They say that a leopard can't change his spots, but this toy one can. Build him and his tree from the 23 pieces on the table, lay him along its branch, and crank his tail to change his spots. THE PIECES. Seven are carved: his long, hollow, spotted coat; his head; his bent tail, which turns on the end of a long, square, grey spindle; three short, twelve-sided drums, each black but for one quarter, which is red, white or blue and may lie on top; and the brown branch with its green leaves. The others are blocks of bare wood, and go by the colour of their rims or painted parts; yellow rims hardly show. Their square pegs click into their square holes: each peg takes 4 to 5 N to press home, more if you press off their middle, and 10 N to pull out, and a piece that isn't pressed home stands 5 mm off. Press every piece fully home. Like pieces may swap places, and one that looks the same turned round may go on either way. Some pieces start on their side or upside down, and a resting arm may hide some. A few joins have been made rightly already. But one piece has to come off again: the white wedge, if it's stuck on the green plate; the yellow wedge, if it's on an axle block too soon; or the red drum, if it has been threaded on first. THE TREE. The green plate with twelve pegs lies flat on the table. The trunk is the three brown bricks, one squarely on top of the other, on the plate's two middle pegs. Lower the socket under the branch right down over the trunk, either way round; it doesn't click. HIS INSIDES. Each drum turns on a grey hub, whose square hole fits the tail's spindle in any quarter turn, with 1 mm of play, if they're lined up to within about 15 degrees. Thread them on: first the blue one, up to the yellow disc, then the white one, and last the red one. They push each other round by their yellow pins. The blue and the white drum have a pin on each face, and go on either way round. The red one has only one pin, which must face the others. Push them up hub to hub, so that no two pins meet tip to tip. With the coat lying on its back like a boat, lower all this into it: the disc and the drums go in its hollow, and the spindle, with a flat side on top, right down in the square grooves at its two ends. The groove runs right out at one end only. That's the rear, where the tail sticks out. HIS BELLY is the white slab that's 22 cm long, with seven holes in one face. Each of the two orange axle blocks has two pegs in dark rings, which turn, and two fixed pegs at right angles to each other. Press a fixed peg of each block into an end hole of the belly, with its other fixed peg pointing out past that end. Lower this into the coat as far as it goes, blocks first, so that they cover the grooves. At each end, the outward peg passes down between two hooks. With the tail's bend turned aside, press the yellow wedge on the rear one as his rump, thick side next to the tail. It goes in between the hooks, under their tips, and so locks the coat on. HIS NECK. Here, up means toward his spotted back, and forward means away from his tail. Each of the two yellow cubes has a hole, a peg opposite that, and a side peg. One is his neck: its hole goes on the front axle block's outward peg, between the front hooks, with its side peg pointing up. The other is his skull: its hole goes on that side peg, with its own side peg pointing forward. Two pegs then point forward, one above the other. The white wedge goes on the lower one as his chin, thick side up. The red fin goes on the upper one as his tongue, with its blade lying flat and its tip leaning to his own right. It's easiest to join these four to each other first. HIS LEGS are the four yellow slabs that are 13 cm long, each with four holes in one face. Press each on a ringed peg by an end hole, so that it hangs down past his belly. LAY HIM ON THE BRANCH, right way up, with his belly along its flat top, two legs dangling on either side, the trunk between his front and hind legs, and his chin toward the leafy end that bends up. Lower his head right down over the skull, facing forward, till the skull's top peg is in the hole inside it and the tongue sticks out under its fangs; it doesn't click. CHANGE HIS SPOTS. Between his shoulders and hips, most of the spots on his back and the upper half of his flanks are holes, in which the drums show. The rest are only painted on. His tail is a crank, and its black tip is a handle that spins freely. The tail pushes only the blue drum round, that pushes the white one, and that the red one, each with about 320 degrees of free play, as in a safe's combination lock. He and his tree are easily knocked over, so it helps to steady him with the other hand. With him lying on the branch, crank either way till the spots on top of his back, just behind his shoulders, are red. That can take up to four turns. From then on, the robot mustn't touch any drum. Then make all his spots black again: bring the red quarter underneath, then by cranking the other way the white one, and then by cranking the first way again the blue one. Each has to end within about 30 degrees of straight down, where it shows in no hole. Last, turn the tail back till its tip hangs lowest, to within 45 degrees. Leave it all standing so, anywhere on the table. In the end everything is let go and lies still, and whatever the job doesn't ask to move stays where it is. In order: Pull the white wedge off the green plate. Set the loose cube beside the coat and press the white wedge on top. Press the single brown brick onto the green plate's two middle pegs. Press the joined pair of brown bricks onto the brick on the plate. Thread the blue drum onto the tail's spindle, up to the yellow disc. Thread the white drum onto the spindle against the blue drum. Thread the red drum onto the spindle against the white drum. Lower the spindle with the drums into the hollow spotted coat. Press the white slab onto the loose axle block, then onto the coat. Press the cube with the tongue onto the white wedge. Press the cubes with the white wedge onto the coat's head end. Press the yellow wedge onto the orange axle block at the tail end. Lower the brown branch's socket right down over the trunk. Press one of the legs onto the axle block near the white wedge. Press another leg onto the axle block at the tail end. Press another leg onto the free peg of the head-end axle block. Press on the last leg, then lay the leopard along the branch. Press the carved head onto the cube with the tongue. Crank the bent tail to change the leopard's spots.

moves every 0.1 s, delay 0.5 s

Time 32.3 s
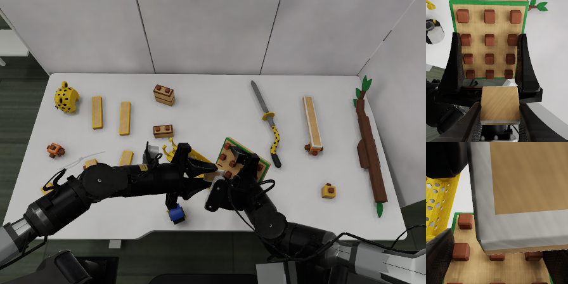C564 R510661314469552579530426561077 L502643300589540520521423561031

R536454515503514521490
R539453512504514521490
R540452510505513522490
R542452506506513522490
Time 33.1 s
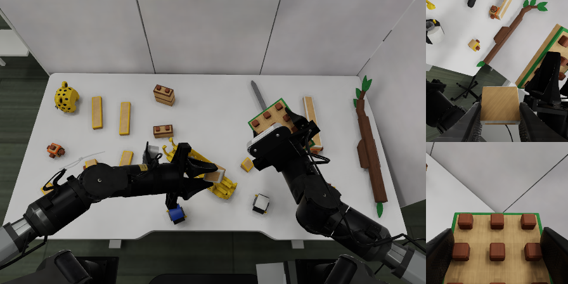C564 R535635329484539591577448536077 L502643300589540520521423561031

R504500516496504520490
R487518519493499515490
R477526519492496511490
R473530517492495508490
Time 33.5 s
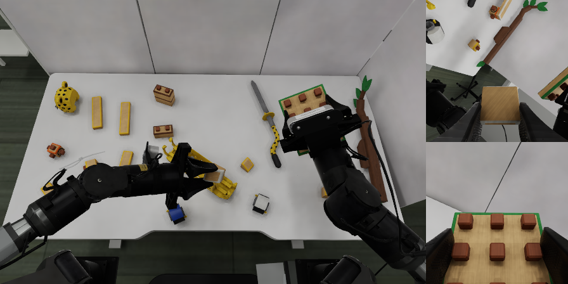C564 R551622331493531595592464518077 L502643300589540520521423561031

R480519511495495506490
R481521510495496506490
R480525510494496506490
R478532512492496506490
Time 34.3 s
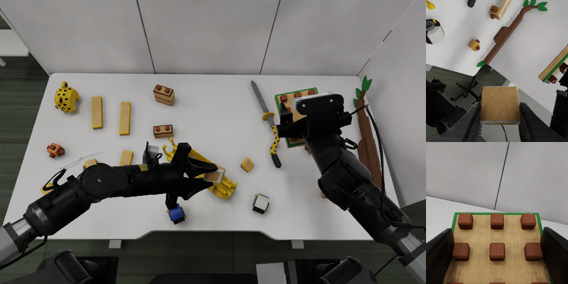C564 R549634339492543590598487515077 L502643300589540520521423561031

R484524506494498506490
R485525505494498507490
R485528505493499508490
R482535505491498508490
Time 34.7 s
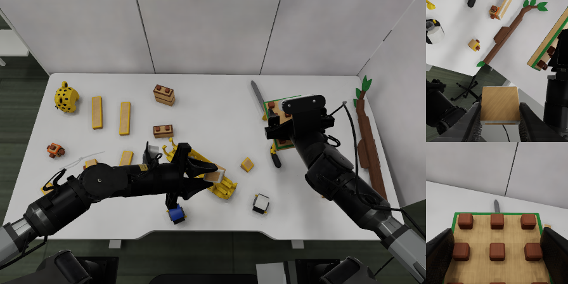C564 R545643341489550586598490518077 L502643300589540520521423561031

R486525504493499507490
R487526503493499507490
R486529502493500507490
R485536502491500508490
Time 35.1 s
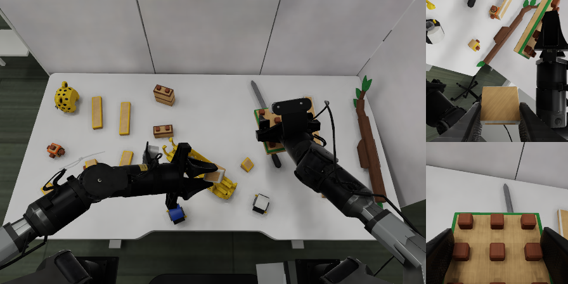C564 R541655343487559580598497519077 L502643300589540520521423561031

R488525502493500507490
R485524503495498507490
R481526505496496506490
R477533507495494507490
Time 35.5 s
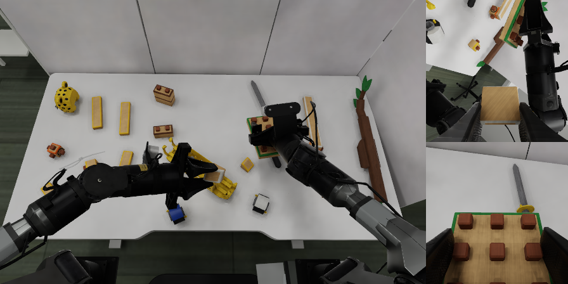C564 R538667343485566573598503518077 L502643300589540520521423561031

R482522506497495506490
R478517510500490505490
R472516514503486505490
R470514516504485505490
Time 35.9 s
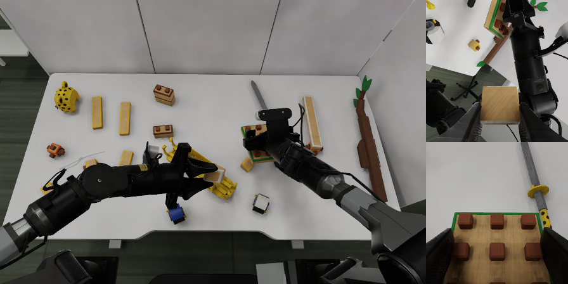C564 R535678343482573567598508517077 L502643300589540520521423561031

R466509519507483506490
R464504522510480505490
R462502523513477505490
R462500522515477505490
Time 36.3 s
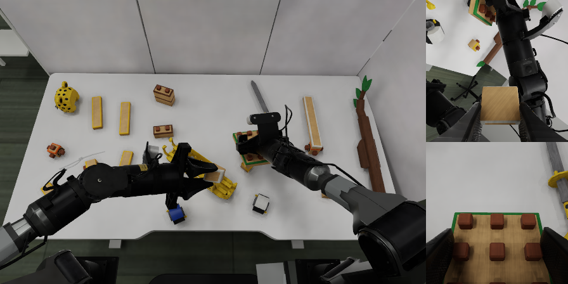C564 R530689345476576561597512523077 L502643300589540520521423561031

R464499520517477505490
R465498519517478505490
R468498519518480506490
R469498518518480507490
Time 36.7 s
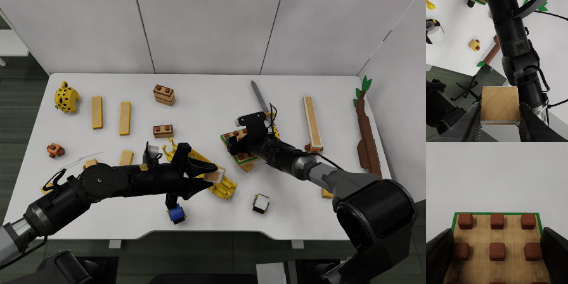C564 R521696349464573558591514540077 L502643300589540520521423561031

R476502515516485506490
R483504512512490506490
R488503509509494505490
R492498509507497506490
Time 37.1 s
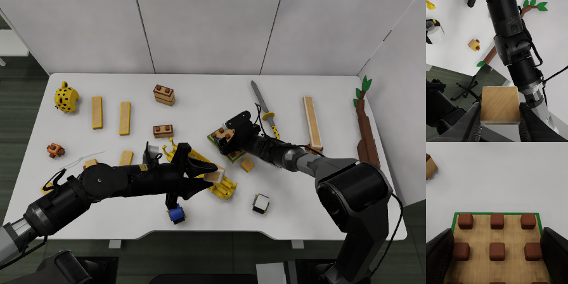C564 R511701354448566555577508563077 L502643300589540520521423561031

R494495509506499506490
R495494509505500505490
R496496507504500505490
R497497506504500504490
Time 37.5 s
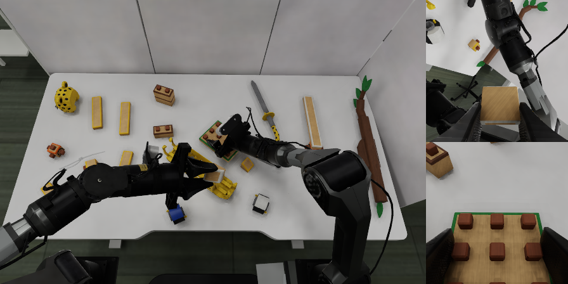C564 R504707357438559552565502576077 L502643300589540520521423561031

R498499506503501504490
R498502505502501503490
R499504505502501503490
R500503504
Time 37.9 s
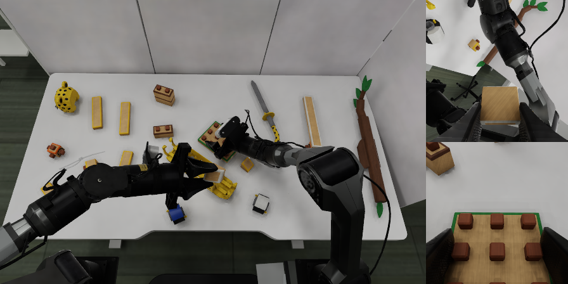C564 R503709358436557552564500577077 L502643300589540520521423561031

R500503503
R501503502
R501502502
R501502502
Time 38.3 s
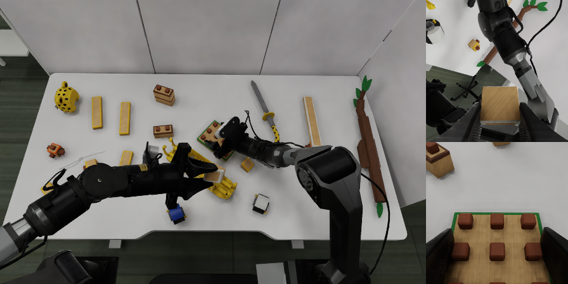C564 R502710359435554553563500577077 L502643300589540520521423561031

R501502502
R501503502
R501502502
R501502502
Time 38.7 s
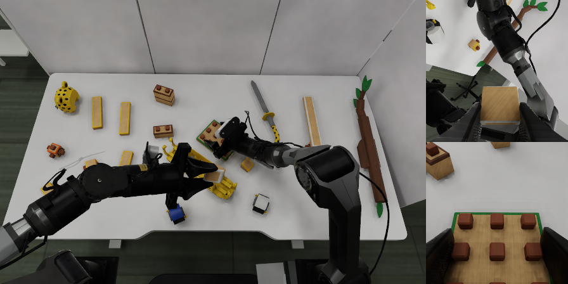C564 R502710359434552554563500577077 L502643300589540520521423561031

R501503502
R501502502
R501502502
R501502502
R501502502
R501503502
R501502502
R501502501
R502502501
R502502501
R502502501
R502502501
R502502501
R501502501499501500514
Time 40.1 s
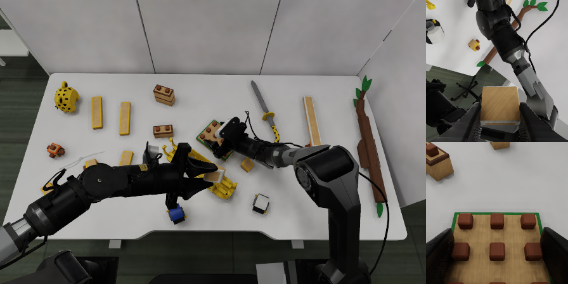C564 R502710359434552554563500577077 L502643300589540520521423561031

R501502501499501500513
R501502501499501499511
R500495502
R500495502
R500495502
R508489494
R517482487501500500500
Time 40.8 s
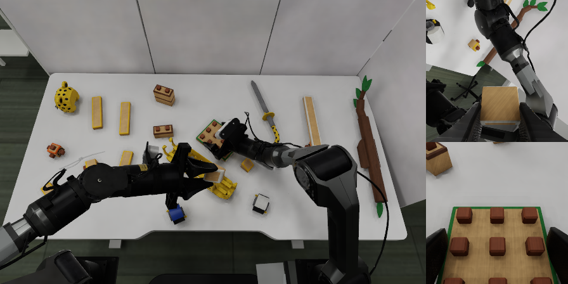C564 R502712359434553554564500577088 L502643300589540520521423561031

R529477490502503499500
R535471499503506498500
R532469505505507497500
R535471508504508496491 L494504506500497501490
R537473509503510495491 L488508513500494502490
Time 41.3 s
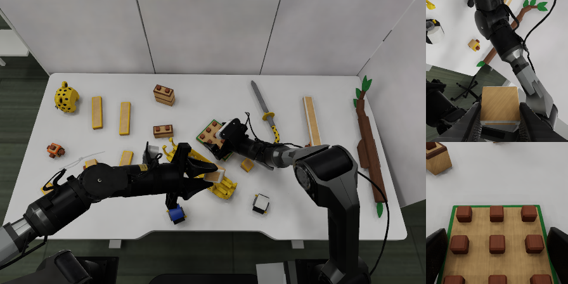C564 R504712358435554554564501576089 L502643300589540520521423561031

R540474510503512495495 L483512518500493503490
R540474509502512496494 L476518522499490505490
R540475507502512496494 L471522525499489506490
R541475506502512496500 L468524525498488507490
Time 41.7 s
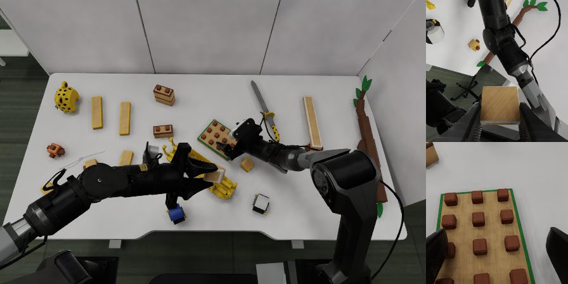C564 R515706356441556558570499572087 L502643300589540521521423561031

R528480504502509497500 L477519518499491506490
R528480501501509497494 L475519515498491506490
R530479499501509497494 L471520517498490506490
R537478499501511496500 L465523521497487506490
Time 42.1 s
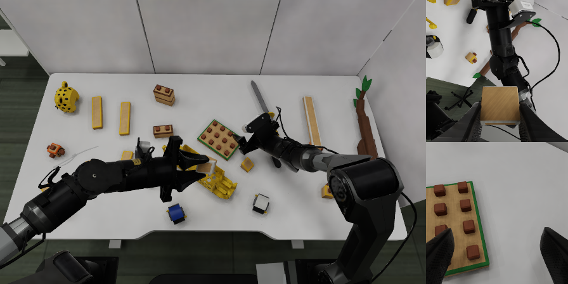C564 R529701359453560565578494562076 L497645306586542528517424563031

R529481499501508497500 L473519515497490505490
R529482497501509498494 L471519513497490505490
R532481494500510498494 L467520514497489505490
R537480491499511497500 L462523515497487506490
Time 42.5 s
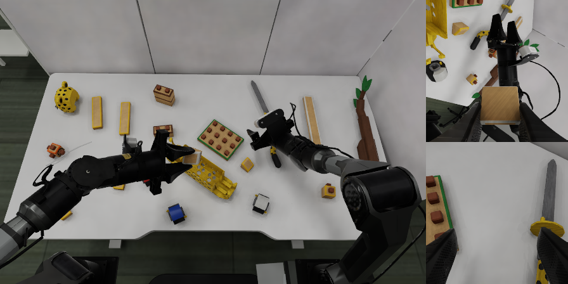C564 R538698360462562569584491554072 L490649312581547536515425565031

R528482494500509498500 L471519511497491505490
R527485490499509498494 L470518509497491505490
R530487487498509498494 L465520509497489506490
R536488483497511498500 L460524508496487506490
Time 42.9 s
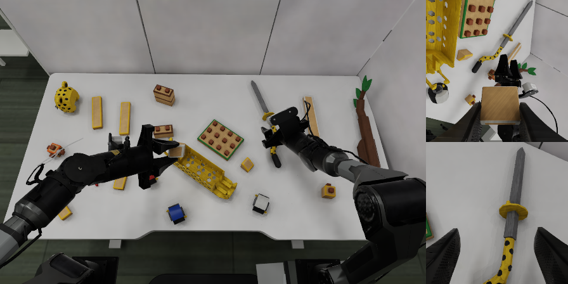C564 R549695359473565571589488545066 L481654319574551544510427568031

R527489487498509499500 L469519505496490505490
R524492485497508499500 L468518504496490505490
R525494481496509499500 L464519503496489505490
R529496477494510499500 L458522502495487505490
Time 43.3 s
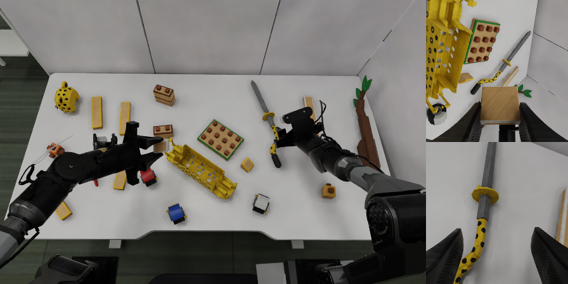C564 R561692356485569571593487533059 L469659324565556552504429571031

R522495482496508499500 L468518501496490504490
R519497481495507500500 L469518498496490504490
R519499478495508501500 L465520496495489504490
R522501473493509501500 L459523495494487505490
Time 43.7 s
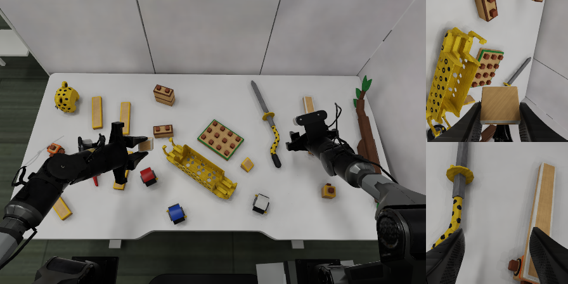C564 R570691351492573568596487525058 L459664327557560556501431573031

R517500479495507500500 L468518496495490504490
R514500478495506501500 L469517493495490504490
R514501475494507501500 L465519491495488504490
R516502471492508502500 L459522488494486504490
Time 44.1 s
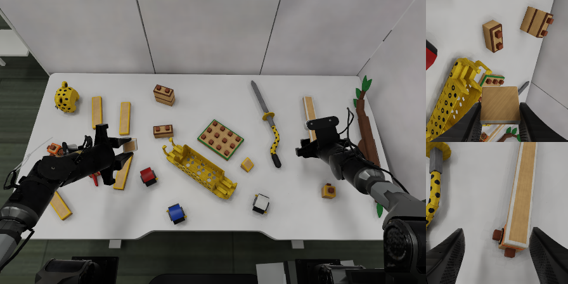C564 R578692343500579561598488515058 L447669328546565561493434575031

R512500478495506501500 L469518490495489503490
R510501476495506502500 L469517488495489503490
R509501473494507503500 L466518485494488503490
R510503467492508503500 L461521482493486503490
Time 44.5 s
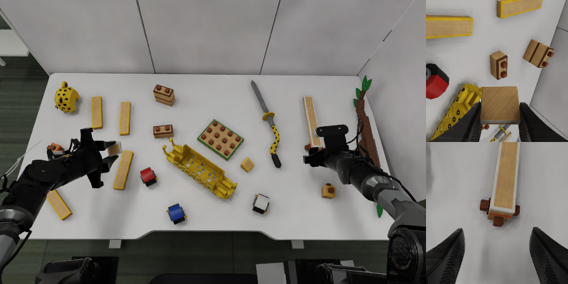C564 R584695335505585553599490507058 L435673327535569563487437576031

R506501476494506502500 L473517485494490503490
R504500476494505503500 L475517482494489502490
R503500474494506504500 L471518479494487502490
R503502469493507505500 L465520475493485502490
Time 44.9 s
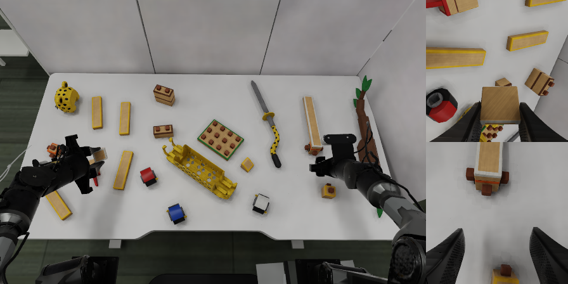C564 R588697327506589546600492501058 L426677325526573564479440577031

R501502472494506504500 L465521472493485502490
R500501476495504504500 L467521470492485502490
R500499481496504503500 L470520469492486502490
R500497488498502502500 L474519469492486502490
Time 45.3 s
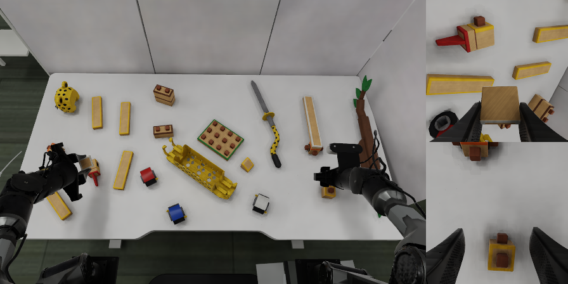C564 R590699317506593536600496494058 L415682321516576562472443577031

R500496495 L478517471493487501490
R500496499 L483515474494488501490
R500496500 L486513478495491501490
R500496501 L490510482496493500490
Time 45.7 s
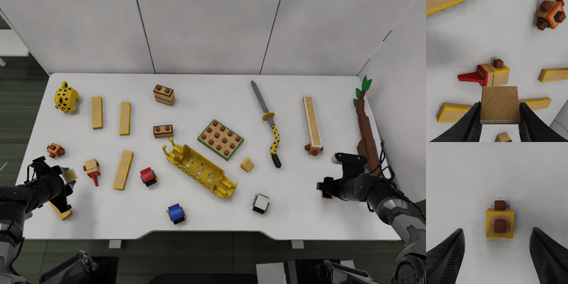C564 R590701308503596526599501486058 L404687314504581559458448574031

R500496500 L492509485497494500490
R500496501 L495509486497495500490
R500496501 L497509487497496500490
R500495501 L497508487497497500490
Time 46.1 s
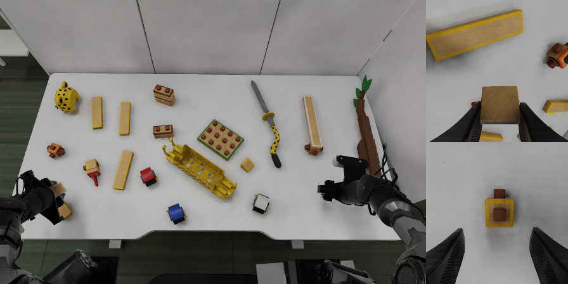C564 R590701305501597523599502484058 L396691305495584553449452571031

R500495501 L496508488497497500490
R500496501 L496508488497497500490
R500496501 L498507490497497500490
R500496501 L500507492497498500490
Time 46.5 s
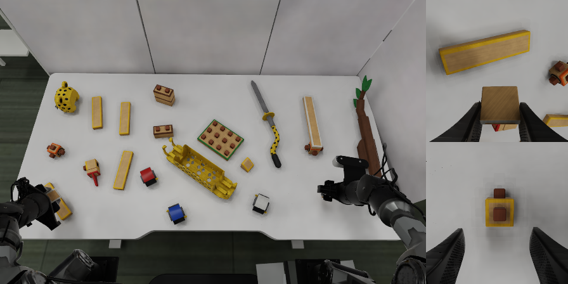C564 R590701305501597523599502484058 L392693301491586551443454568031

R500496501 L501506494
R500496501 L501506495
R500496501 L501505495
R500497501 L501505495
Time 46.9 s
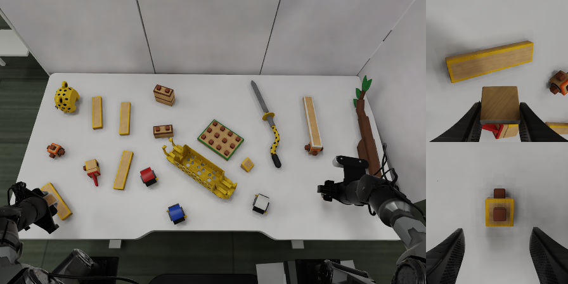C564 R590701305501597523599502484058 L391694299489586549441454566031

L501505496
L502505496
L502505496
L501505496
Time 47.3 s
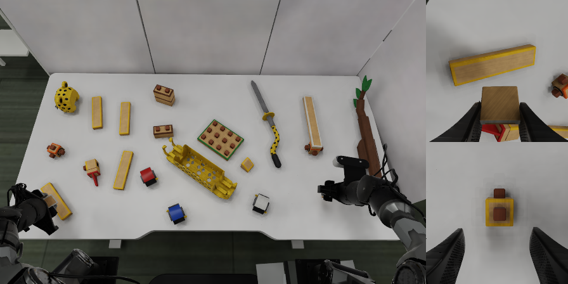C564 R590701305501597524599502484058 L390694298488587548440455567031

L501505496
L501505496
L501505496
L501505496
L501504496
L501504496
L500502498
L500502498
hold
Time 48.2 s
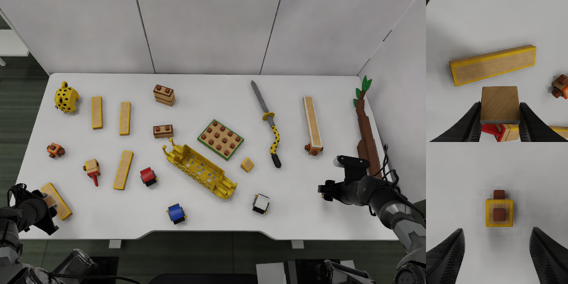C564 R590700305502597525599502484058 L390694297488587548440455566031

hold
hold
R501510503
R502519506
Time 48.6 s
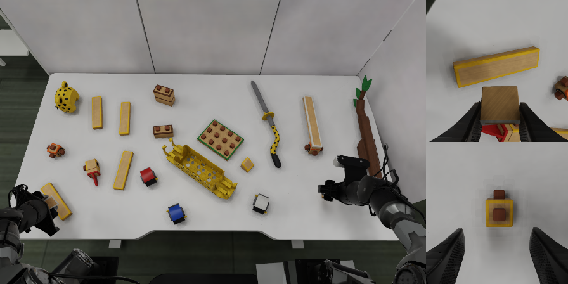C564 R590700305502597525599502484058 L390695297488587547440456566031

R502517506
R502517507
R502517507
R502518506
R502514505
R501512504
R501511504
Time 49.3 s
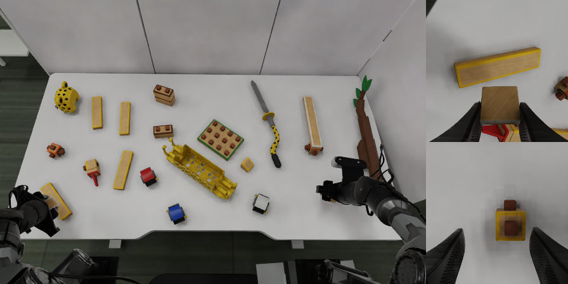C564 R590704306502597525599502485058 L391695296488587547440456567031

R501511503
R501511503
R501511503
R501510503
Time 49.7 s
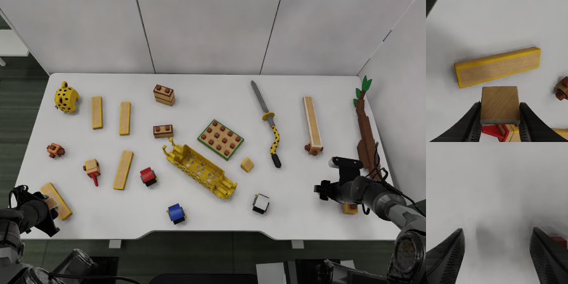C564 R591708307502597525599502485058 L391695296488587547440456567031

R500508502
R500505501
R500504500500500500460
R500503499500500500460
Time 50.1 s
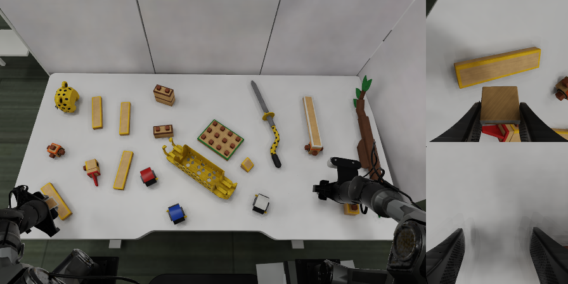C564 R591711308502597525599502485058 L391695296488587547440456567031

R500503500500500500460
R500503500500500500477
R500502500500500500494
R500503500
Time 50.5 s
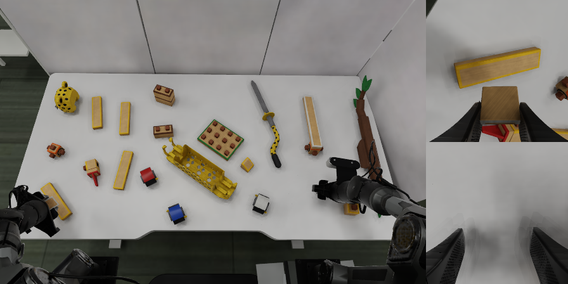C564 R591713309502597525599502485050 L391695296488587547440456567031

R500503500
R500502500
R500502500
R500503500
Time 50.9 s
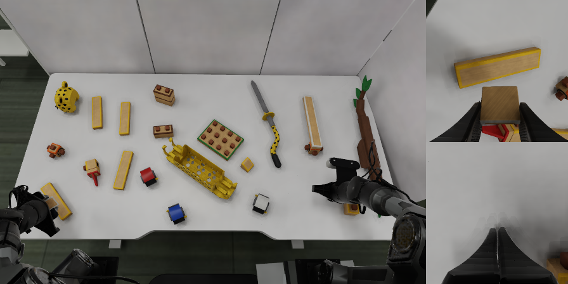C564 R591713309502597526599502485000 L391695296488587547440456567031

R500503500
R500502500
R500502500
R500503500
R500502500
R500502500
R500503500
R500502500
R500502500
R500503500
R500502500
R500502500
R500503500
R500502500
R500502500
R500503500
R500502500
R500502500
R500503500
R500503500
R500502500
R500502500
R500502500
R499491497
R499479494
R508473486499500500514
R517471480498500499510
R525478477497498499528
R525484479498498500521
R521490483498498500510
R517493486499498500517
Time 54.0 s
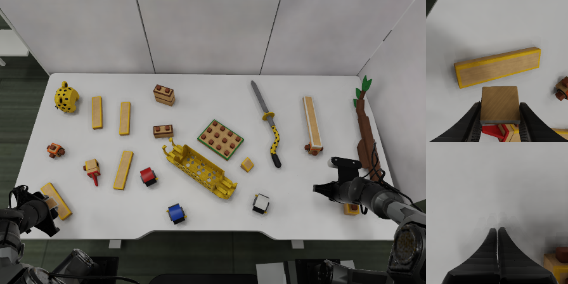C564 R591709308502596527599502484002 L391695296488587547440456567031

R515495489500498500517
R514496490500498500508
R511497492
R508497494
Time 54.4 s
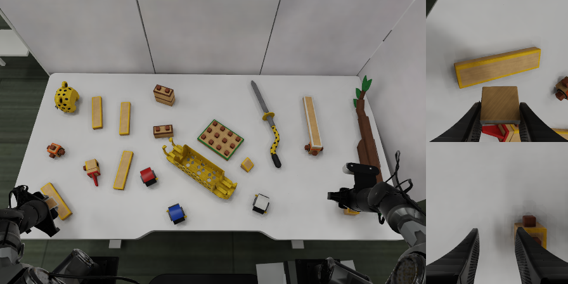C564 R598703300502597524599501485032 L391695296488587547440456567031

R507497495500499500510
R507497495501499500510
R507497494501499501505
R507497494
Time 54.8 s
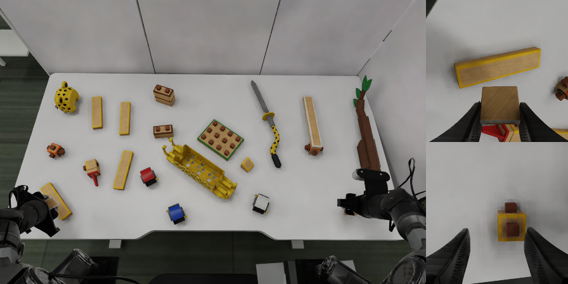C564 R602702296502597523599501487048 L391695296488587547440456567031

R504498496
R502499498
R502499500
hold
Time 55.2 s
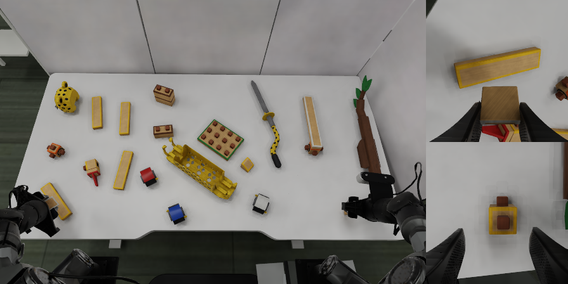C564 R604701294502597523599501488057 L391695296488587547440456567031

hold
hold
R500509503
R500517506
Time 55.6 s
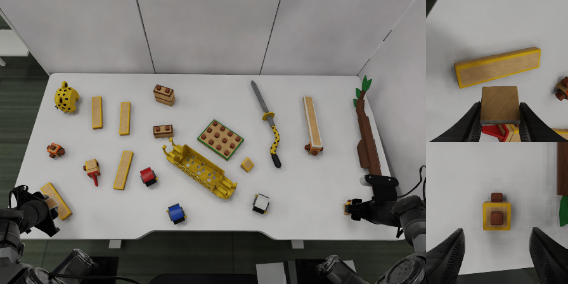C564 R606701293501597524599502489058 L391695296488587547440456567031

R500517505
R500518505
R500518505
R500518504
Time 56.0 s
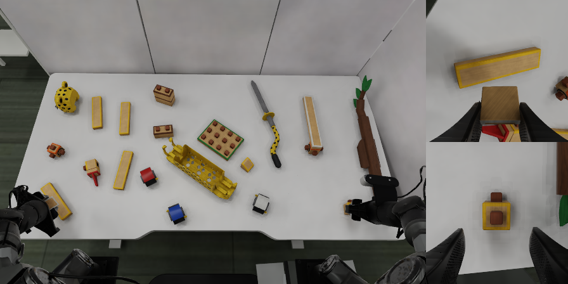C564 R606701293501597524599502489058 L391695296488587547440456567031

R500515503
R500512503
R499512502
R499511502
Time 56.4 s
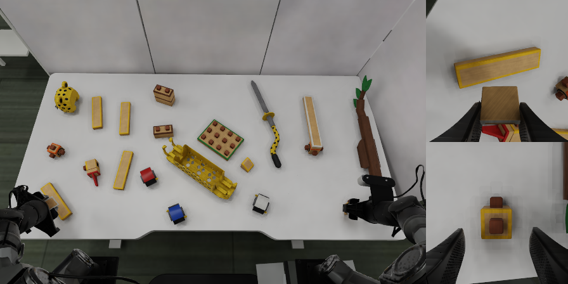C564 R606706294500597525599503488058 L391695296488587547440456567031

R499512502
R500512502
R500510501
R499507500
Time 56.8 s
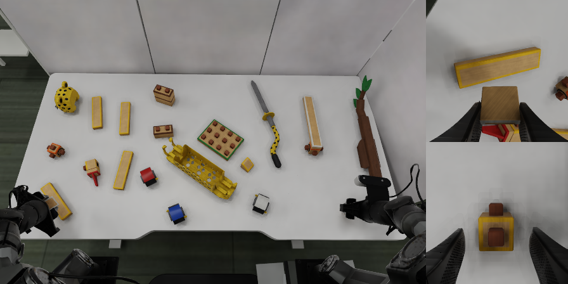C564 R606710295501597525599503488058 L391695296488587547440456567031

R499504499
R499504499
R499504499
R499504499
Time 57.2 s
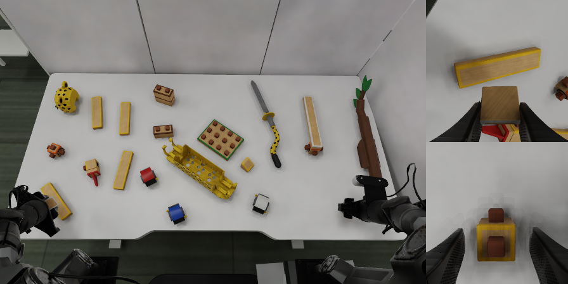C564 R607712296501597525599503488058 L391695296488587547440456567031

R499503499
R499503499
R499503499
R499503499
R499503499
R499503499
R499502499
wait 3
